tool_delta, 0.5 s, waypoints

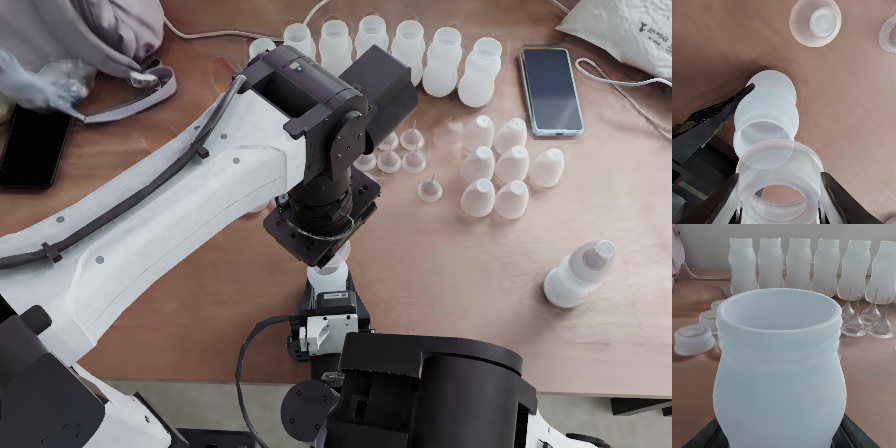R -35 654 221, -7 8 99, 100 -2 7, 45. L -31 553 236, 1 100 1, 66 -2 75, 38. Camera 704, -4 91 42, 100 4 0

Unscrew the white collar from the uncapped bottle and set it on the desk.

R500498498501500500492 L488585538500501514492
